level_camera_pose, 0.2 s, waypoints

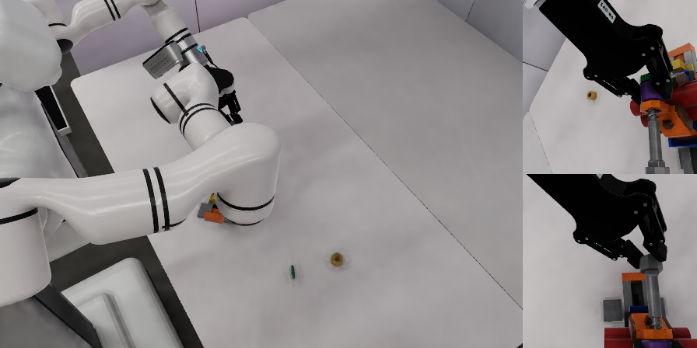R -87 772 594, 10 92 38, 97 0 -25, 26. L -66 771 687, 54 66 -52, -69 70 18, 22. Camera 935, 0 82 57, 100 0 0
R478693398510592538597500475026 L483693422554566448431570518022

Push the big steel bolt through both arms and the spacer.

R478693398510592538597500475013 L483693421554566448431570518009
